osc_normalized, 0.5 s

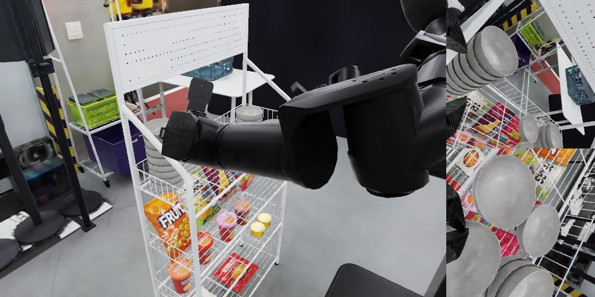R 504 -201 65, 65 29 -70, 56 -81 19, 11. L 528 343 257, 67 -59 -45, -74 -60 -31, 60. Camera 7 872 643, 51 -70 -50, -81 -59 0

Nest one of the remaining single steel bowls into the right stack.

[0.187, 0.020, 0.510, -0.001, -0.003, -0.002, 1.00, 0.000, 0.000, 0.000, 0.000, 0.000, 0.000, -0.34]
